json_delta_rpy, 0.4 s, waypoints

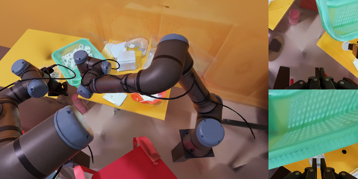R 389 220 40, 0 0 -100, 27 -96 0, 10. L 310 360 125, 10 -29 -95, 32 -90 30, 4. Camera -193 -28 964, 52 -2 -86, -6 -100 -1

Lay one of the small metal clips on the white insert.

{"right": {"position": {"x": 0.2, "y": 0.4, "z": -4.6}, "rotation": {"roll": 0.0, "pitch": 0.0, "yaw": -0.1}, "grip": 0.00}, "left": {"position": {"x": -0.2, "y": -0.1, "z": -0.2}, "rotation": {"roll": 0.0, "pitch": 0.1, "yaw": 0.0}, "grip": 0.05}}
